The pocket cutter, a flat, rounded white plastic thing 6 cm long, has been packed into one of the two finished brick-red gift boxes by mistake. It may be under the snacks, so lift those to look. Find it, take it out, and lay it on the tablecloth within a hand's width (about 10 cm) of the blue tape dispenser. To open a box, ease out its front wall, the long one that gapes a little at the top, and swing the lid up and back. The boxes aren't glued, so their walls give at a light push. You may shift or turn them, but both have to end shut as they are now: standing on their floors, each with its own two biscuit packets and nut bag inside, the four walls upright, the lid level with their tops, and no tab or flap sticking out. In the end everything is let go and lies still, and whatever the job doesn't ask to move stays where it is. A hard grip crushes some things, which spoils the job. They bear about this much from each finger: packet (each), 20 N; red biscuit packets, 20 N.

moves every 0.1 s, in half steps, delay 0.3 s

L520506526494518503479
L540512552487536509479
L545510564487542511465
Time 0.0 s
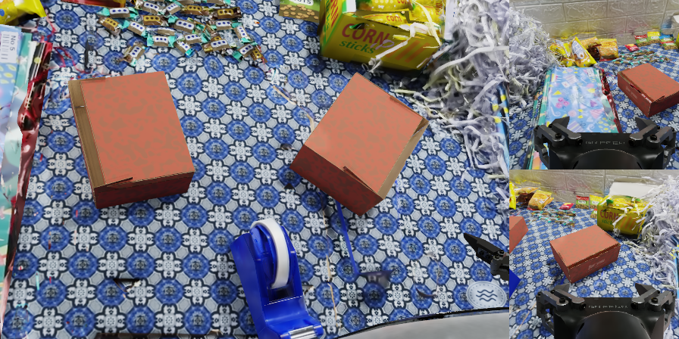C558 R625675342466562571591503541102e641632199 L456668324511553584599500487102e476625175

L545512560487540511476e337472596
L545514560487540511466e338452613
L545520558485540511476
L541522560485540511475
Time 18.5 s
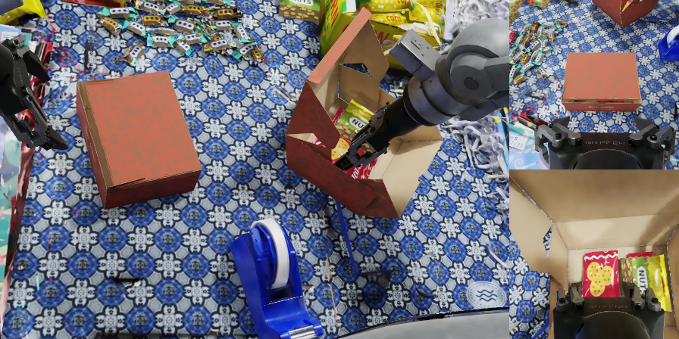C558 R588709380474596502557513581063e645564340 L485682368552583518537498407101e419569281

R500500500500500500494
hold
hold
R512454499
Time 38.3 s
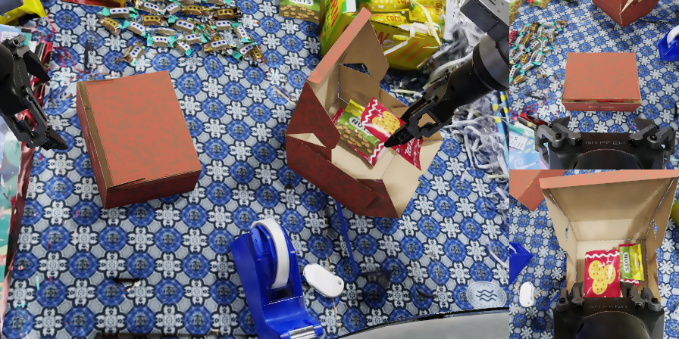C558 R598684377473596500554515583056e652544327 L485682368552583518537498407101e419569281

R496500498
R496500498
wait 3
R478546500
R458592502
R456618496
R464618501
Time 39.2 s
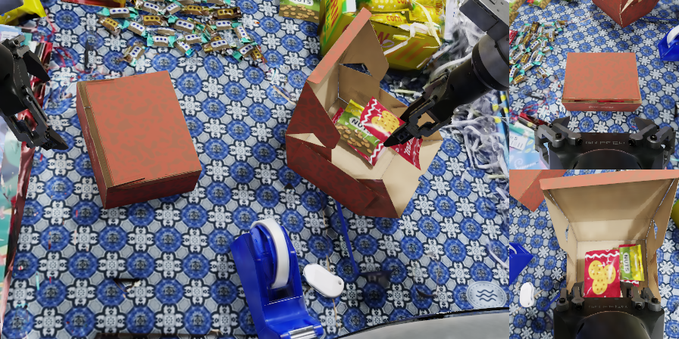C558 R597685378472596501554515583056e650545329 L485682368552583518537498407101e419569281

R478580500
R490542501
R497514508500502500514e504518504
R500508504500502500507e506512501
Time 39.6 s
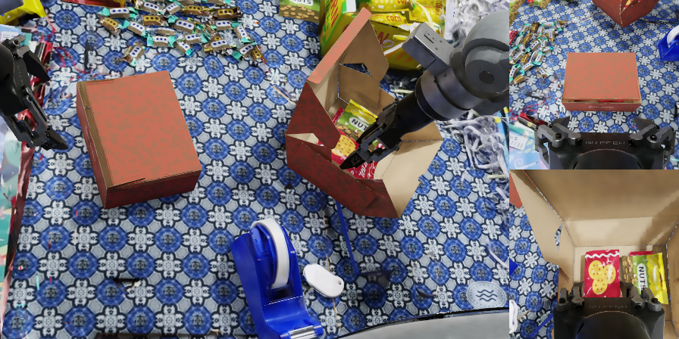C558 R589706377472596500553515583056e643558339 L485682368552583518537498407101e419569281

R502504502
R504502502
hold
hold
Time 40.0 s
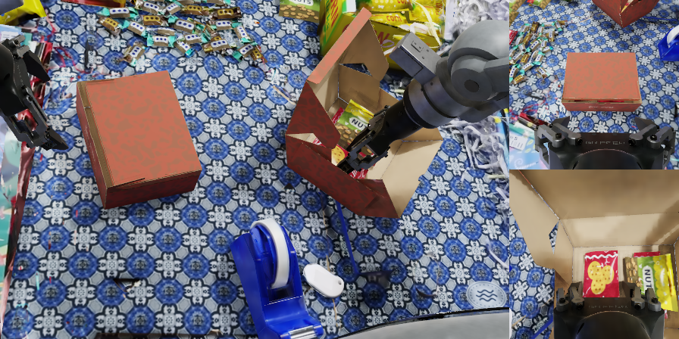C558 R587710378472596500554516583064e642562341 L485682368552583518537498407101e419569281

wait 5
R514444501
R528386502
R514358523506500497490
R498362528509500493490
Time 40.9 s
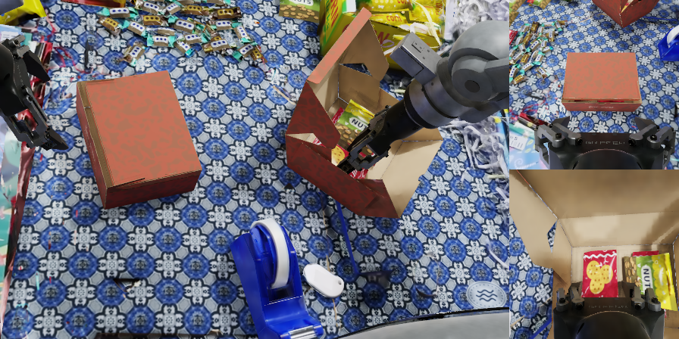C558 R588708377473596499554516583063e643560339 L485682368552583518537498407101e419569281

R475366536511498491479
R462368549513498489484
R441384557513498491480
R432402562511498491487e406434494
